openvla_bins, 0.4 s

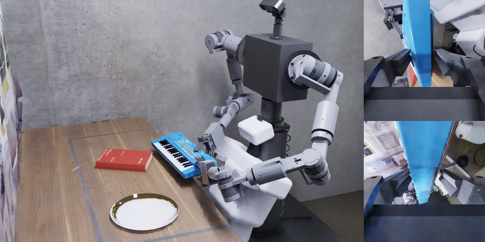R 81 163 1913, -50 59 -63, 37 81 46, 57. L 72 214 1771, -21 8 97, 21 98 -4, 50. Camera 878, 0 -94 -34

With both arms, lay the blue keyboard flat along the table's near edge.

91 144 119 128 128 128 159 90 144 120 129 128 128 135
